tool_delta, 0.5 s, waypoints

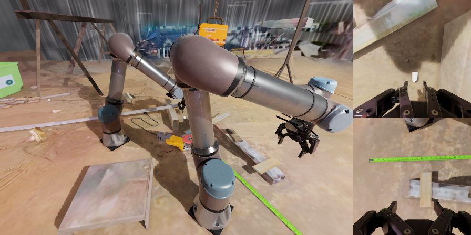R 505 478 520, 0 100 0, -44 0 90, 87. L 70 596 1108, -5 96 27, -98 0 -18, 36. Camera 670, 0 51 86, 100 0 0

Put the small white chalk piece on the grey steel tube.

R500500500500500500501 L503501559500500500499
